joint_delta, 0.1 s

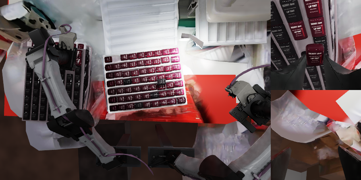R joints -43 109 110 -91 0 -90, 229 -395 281, -2 1 -100, 73 -68 -2, 87. L joints 26 140 135 -73 6 39, 442 349 173, 22 -1 -98, -24 -97 -4, 30. Camera 295 -2 939, 4 6 -100, 0 -100 -6

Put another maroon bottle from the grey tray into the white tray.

R500500500500500500501 L455500544473497588494
